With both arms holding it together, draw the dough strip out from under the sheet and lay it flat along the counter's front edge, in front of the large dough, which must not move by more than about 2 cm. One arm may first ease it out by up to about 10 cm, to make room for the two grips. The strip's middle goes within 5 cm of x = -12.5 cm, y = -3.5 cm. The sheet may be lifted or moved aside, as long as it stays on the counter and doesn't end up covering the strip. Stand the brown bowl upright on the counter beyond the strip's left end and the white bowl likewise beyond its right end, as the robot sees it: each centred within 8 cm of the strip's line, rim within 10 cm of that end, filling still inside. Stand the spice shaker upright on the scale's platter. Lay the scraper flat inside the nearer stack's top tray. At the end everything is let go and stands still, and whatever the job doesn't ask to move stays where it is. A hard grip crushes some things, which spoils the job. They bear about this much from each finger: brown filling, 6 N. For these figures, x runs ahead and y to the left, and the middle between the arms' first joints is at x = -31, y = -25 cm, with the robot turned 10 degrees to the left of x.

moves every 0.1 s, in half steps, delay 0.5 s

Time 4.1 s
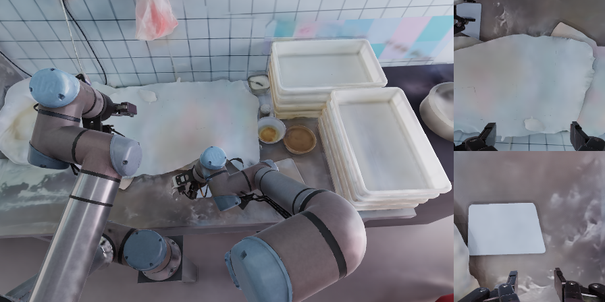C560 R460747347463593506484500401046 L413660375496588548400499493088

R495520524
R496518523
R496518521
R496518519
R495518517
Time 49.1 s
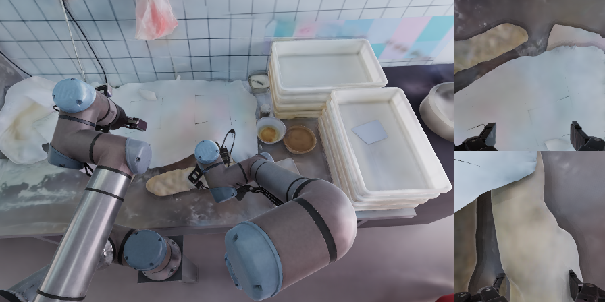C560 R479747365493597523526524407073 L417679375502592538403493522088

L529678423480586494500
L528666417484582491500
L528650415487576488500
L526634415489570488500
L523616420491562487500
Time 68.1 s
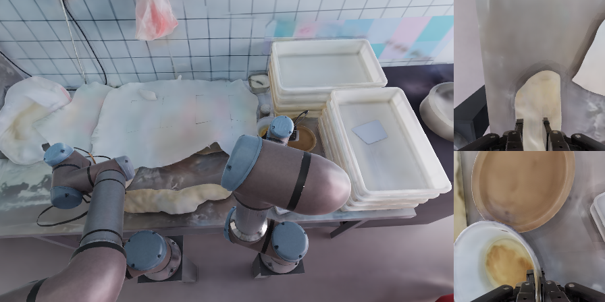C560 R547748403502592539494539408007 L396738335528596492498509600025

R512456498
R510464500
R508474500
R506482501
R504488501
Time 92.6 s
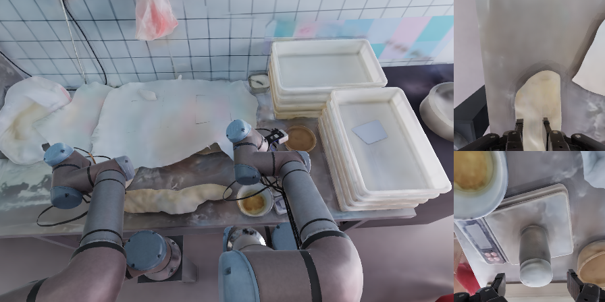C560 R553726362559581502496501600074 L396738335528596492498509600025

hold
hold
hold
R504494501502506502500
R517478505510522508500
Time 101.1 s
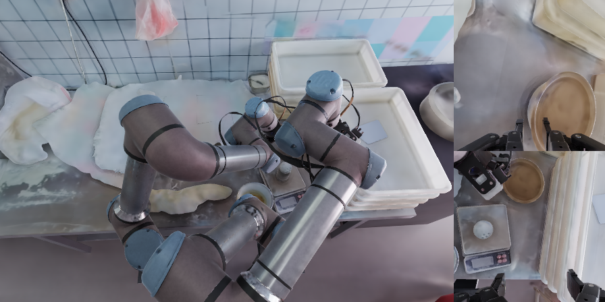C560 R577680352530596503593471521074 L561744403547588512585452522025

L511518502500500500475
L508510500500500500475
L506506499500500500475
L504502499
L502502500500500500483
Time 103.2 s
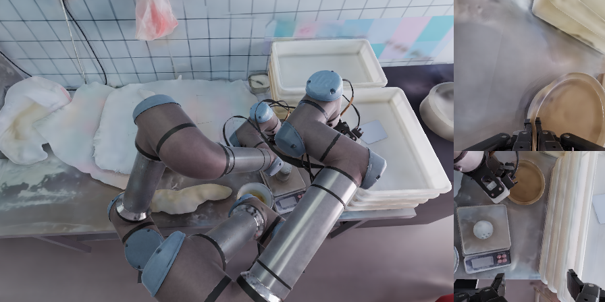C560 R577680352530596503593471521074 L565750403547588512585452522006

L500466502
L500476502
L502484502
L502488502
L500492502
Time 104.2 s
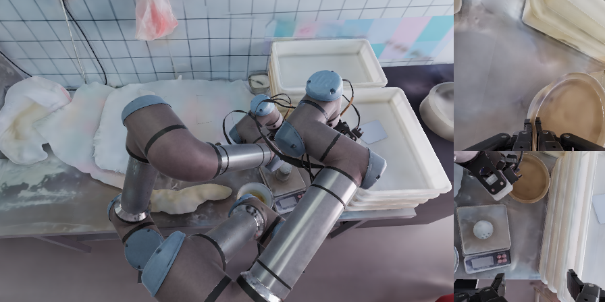C560 R577680352530596503593471521074 L565741403547588512585452522006

L500504500
L500504500
L500504500
L500504500
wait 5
L495496503
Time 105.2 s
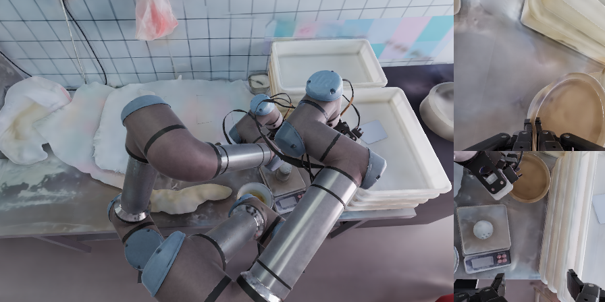C560 R577680352530596503593471521074 L565740403547587512585451522006

L477484509500502502495
L451466520501506506495
L416442531502510508495
L380416540502516510495
L344394546502520512495
L309374542500524512495
L278356532500528512495
L320384520500522508495
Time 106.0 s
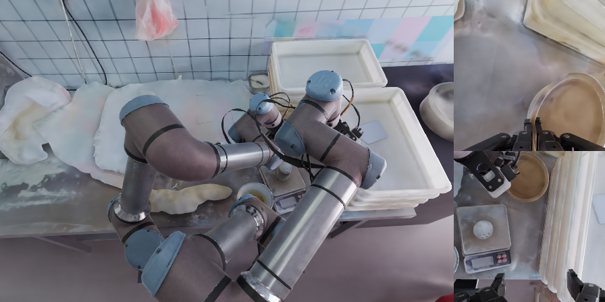C560 R577680352530595503593471521074 L563739404546588511585453521006

L301374505499524506495
L285364486499526504495
L325390484499522504495
L302374466498524502495
L285366443496528501495
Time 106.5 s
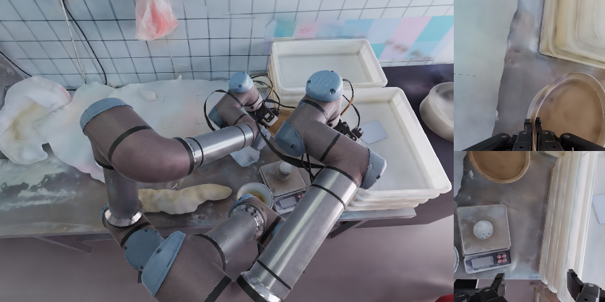C560 R577680352530595503593471521074 L539724411541591507590458512006

L327392449498522500495
L309380424497524496495
L303374401497524495495
L344398415497520495495
L336390394498522492495
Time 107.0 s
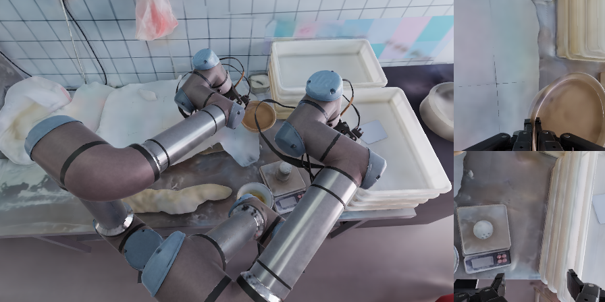C560 R577680352530595503593471521074 L510706410539592501592461501006

L338390375498522490495
L336386355500522488495
L344388344500522488495
L363398344501520485495
L387414355502516487495
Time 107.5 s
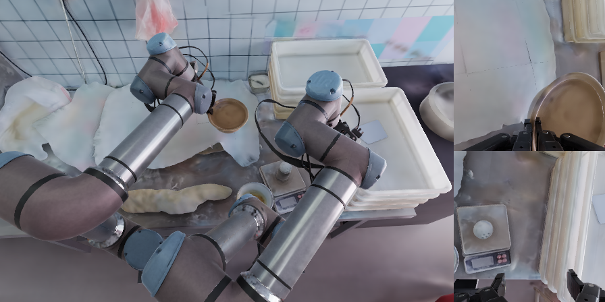C560 R577680352530595503593471521074 L481689399540592495591460490006

L414430376502514487495
L441450408502510491495
L464468440501506494495
L481482465
L490490482
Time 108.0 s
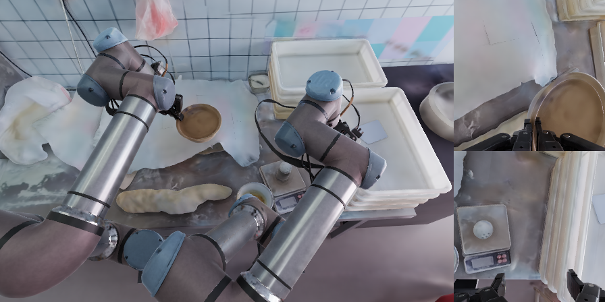C560 R577680352530595503593471521074 L458673378544589489587455481006

L496494491
L499496494
L499498496
hold
hold
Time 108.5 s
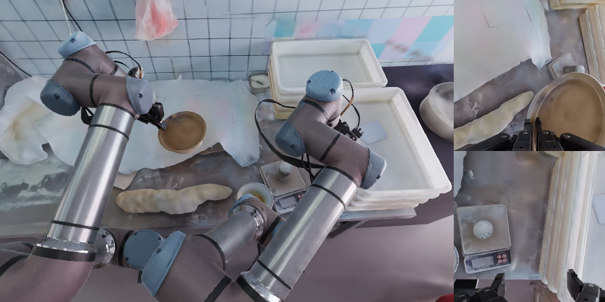C560 R577680352530595503593471521074 L449666366547587487584451476006

hold
hold
L493506505
L473520518502500502495
L442544536503502505495
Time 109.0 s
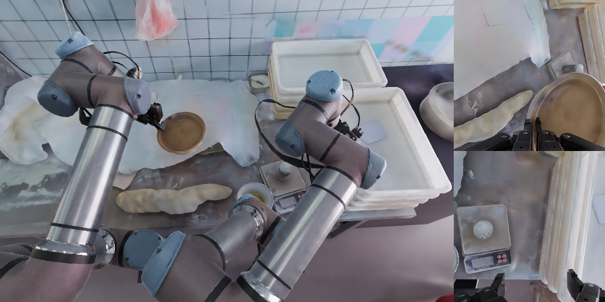C560 R577680352530595503593471521074 L449665365548587488584451476006

L399572557504502509495
L353602570504504511495
L307632573505506513495
L336610557502506510495
L303630546502508510495
L273648525500510510495
L313622515500508508495
L278646491497510507495
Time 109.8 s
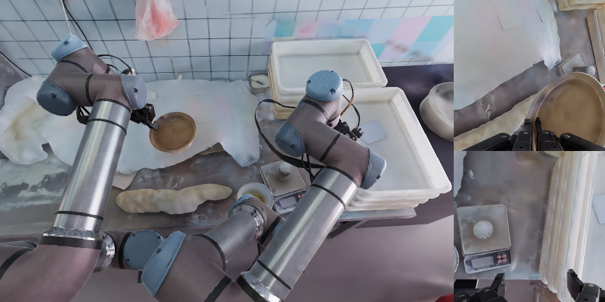C560 R577680352530595503593471521074 L438672371545589489585454474006

L254664462495512505495
L300636460496510503495
L278654430494512501495
L339614440496510499495
L319634410495512497495
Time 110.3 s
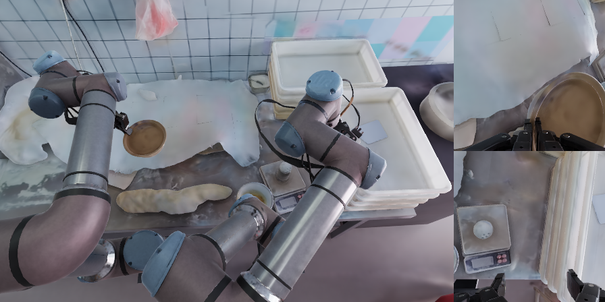C560 R577680352530595503593471521074 L408691377540591488586459470006

L307650382495512493495
L345624398495510495495
L342634375496512493495
L354632362496512491495
L364630352496512489495
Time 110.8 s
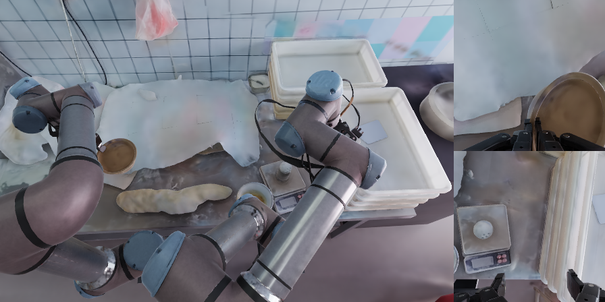C560 R577680352530595503593471521074 L377712371538591484585459466006

L384618360496510489495
L414592387498508490495
L446562423498504492495
L470538453
L485520475
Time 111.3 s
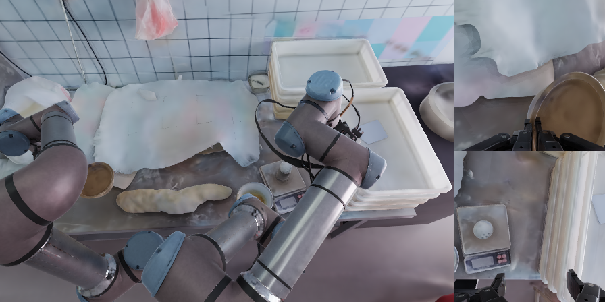C560 R577680352530595503593471521074 L352732354540590480581456462006

L493512487
L496506493
L499504496
L500504498
hold
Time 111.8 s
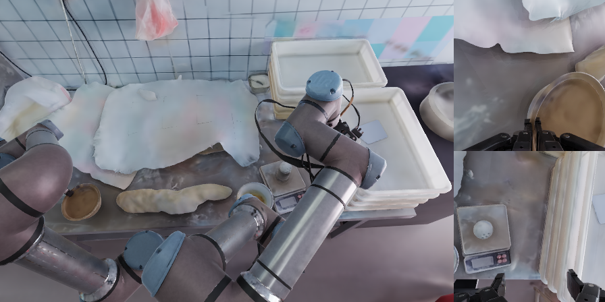C560 R577680352530595503593471521074 L340744339543588478578452460006

hold
L500508500
L500516500
L500522500
L500528500
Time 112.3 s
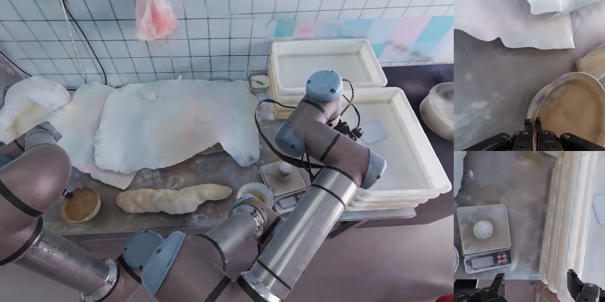C560 R577680352530595503593471521074 L340745338544587478578451460006

L500526502
L500524502
L500516502500500500521
L500510502500500500521
L500504500500500500521
L500502500500500500521
L500500500500500502517
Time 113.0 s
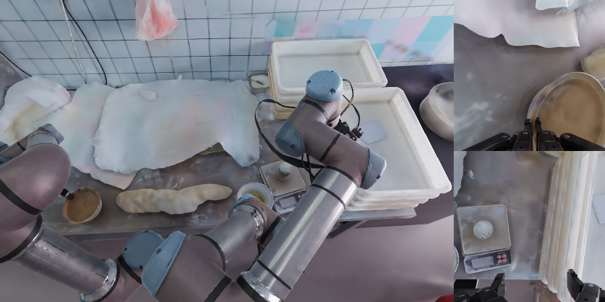C560 R577680352530595503593471521074 L340748338543587478578451460006

hold
hold
hold
hold
hold
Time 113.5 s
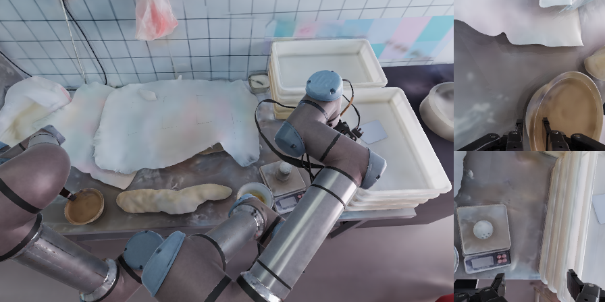C560 R577680352530595503593471521074 L340750338544587478578451460026

hold
hold
hold
L496490503
L491480506
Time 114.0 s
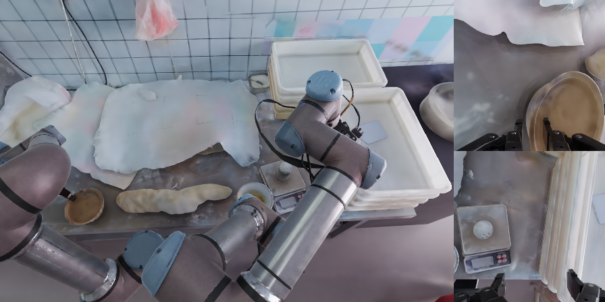C560 R577680352530595503593471521074 L340750338543588478578452460026

L485470509
L482464510
L480460510
L478458511
L478458511
L478458511
L478458511
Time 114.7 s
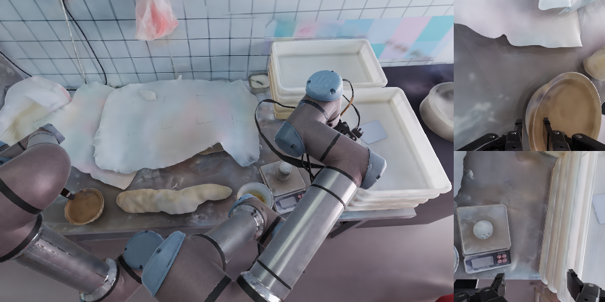C560 R577680352530595503593471521074 L339748338543588478578452460026

L478456511
L478456511500500500540
L478456511500500500540
L483468507500500500540
L489478504500500498540
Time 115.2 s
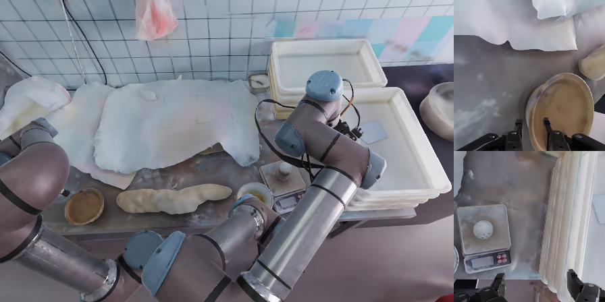C560 R577680352530595503593471521074 L336742340543588478578452460026

L492488502500500498536
L496494501500500498521
L498500500500500500507
hold
hold
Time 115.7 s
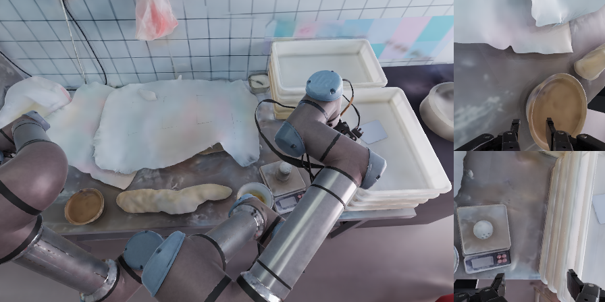C560 R577680352530595503593471521074 L333736342543588478578452460041

hold
hold
hold
hold
hold
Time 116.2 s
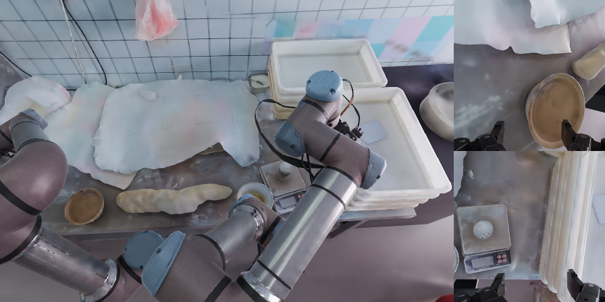C560 R577680352530595503593471521074 L332734342543588478578452460070

hold
hold
hold
hold
hold
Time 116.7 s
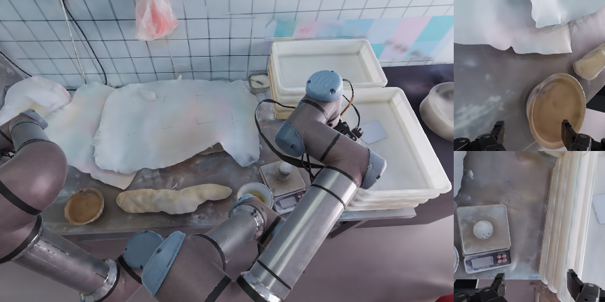C560 R577680352530595503593471521074 L332735342543588478578452460070

hold
hold
hold
hold
hold
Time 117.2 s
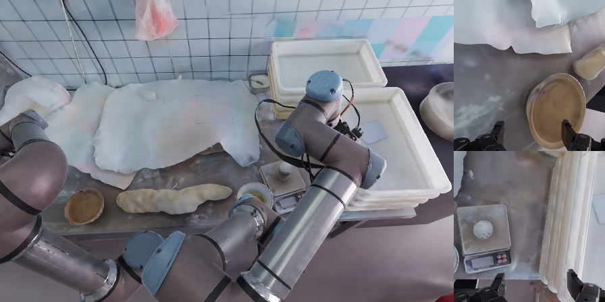C560 R577680352530595503593471521074 L332735342543588478578452460070

hold
hold
hold
hold
hold
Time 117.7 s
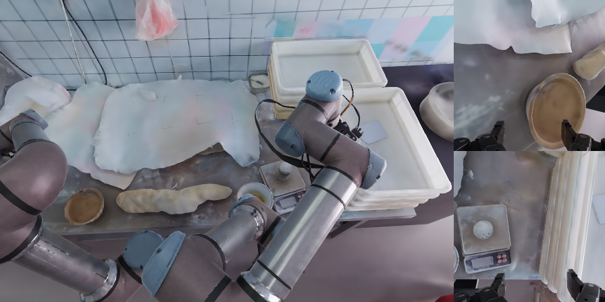C560 R577680352530595503593471521074 L332735342543588478578452460070

done
